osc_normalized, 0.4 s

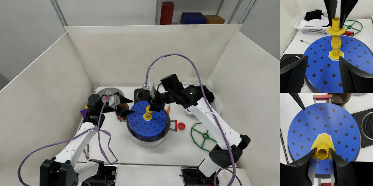R 282 -2 341, 21 73 -65, 97 -23 5, 23. L 292 105 332, 21 -98 2, -96 -21 -18, 59. Camera -75 35 873, 65 4 -76, 3 -100 -2

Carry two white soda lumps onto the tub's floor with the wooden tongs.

[0.041, -0.079, 0.062, -0.011, 0.021, -0.177, 1.00, -0.070, 0.261, -0.082, 0.028, 0.122, 0.283, -0.40]
